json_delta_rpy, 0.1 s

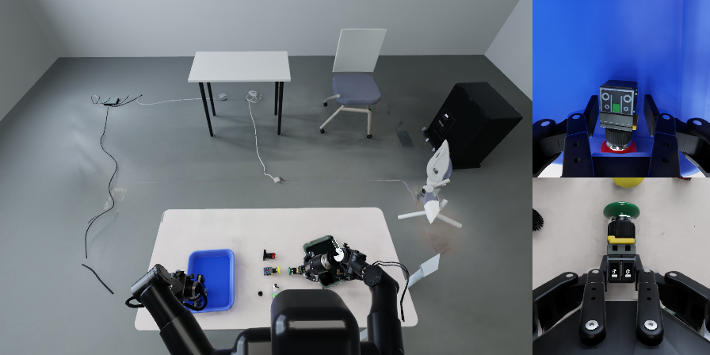R 407 -92 22, 5 56 -82, 99 8 12, 28. L 294 363 23, 21 -1 -98, -98 4 -21, 50. Camera -44 71 1294, 62 1 -78, 2 -100 0

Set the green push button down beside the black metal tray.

{"right": {"grip": 0.00}, "left": {"position": {"x": 0.3, "y": -0.3, "z": 0.3}}}
